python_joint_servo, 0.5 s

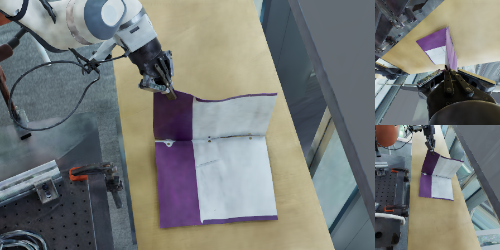R joints 81 33 -45 -126 -24 150 89, 508 259 230, 38 -39 -84, 49 85 -18, 2. Camera 437 -441 1258, 8 51 -86, 99 -16 0
arm.servo_j([1.413, 0.570, -0.788, -2.205, -0.418, 2.614, 1.548])
arm.gripper.move(0.002)

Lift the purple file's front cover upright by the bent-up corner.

arm.servo_j([1.416, 0.576, -0.784, -2.194, -0.408, 2.606, 1.545])
